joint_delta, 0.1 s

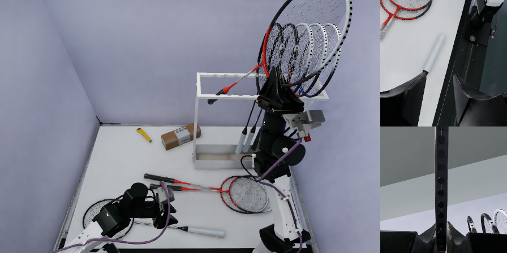R joints 22 97 137 21 14 -4, 332 -218 783, 49 -7 87, 20 -96 -19, 6. L joints -46 54 55 -31 32 1, 134 43 262, 16 -90 -40, -93 -27 25, 39. Camera -124 -2 1129, 62 0 -78, 2 -100 2

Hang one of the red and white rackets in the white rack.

R507497463471512482494 L505506458480483617499
